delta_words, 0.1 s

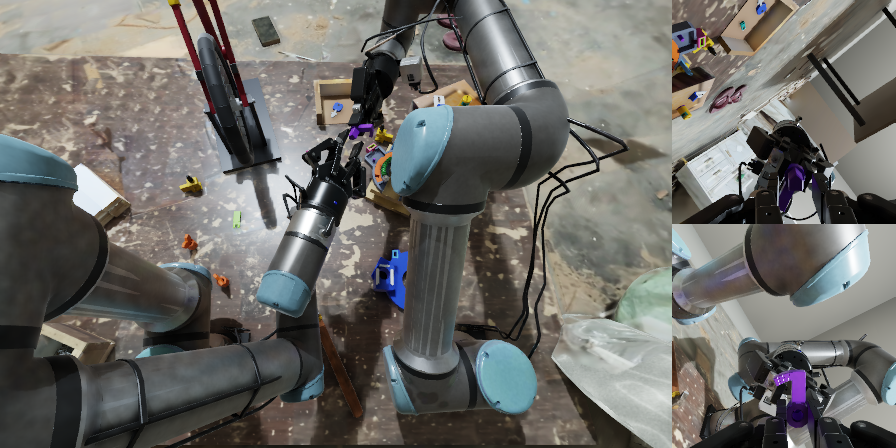R 52 433 370, -36 -3 -93, -40 -89 19, 20. L 37 431 329, 35 4 94, -74 -60 30, 31. Camera 780, 2 93 36, 100 -2 0

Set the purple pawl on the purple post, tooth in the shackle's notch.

R close 20 L right 4 down 1 away 14 tipaway 0 open 1
